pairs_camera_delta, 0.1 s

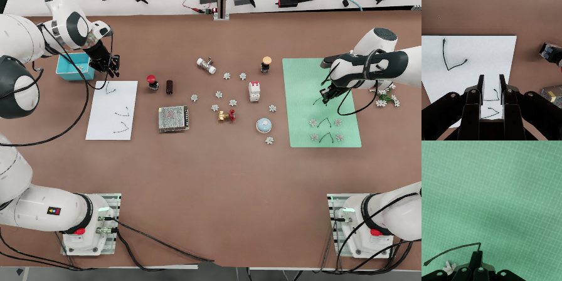R 483 -168 1059, -8 41 91, 95 -24 19, 1. L -416 -286 1087, 21 48 85, 98 -10 -18, 23. Camera 1032, -3 -33 -94

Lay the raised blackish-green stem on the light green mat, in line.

R: position x=+34 y=+10 z=+36 rotation rx=+4.8 ry=+5.1 rz=-4.2 grip=-1 | L: position x=-55 y=+12 z=+43 rotation rx=+8.4 ry=-3.7 rz=+11.2 grip=-1
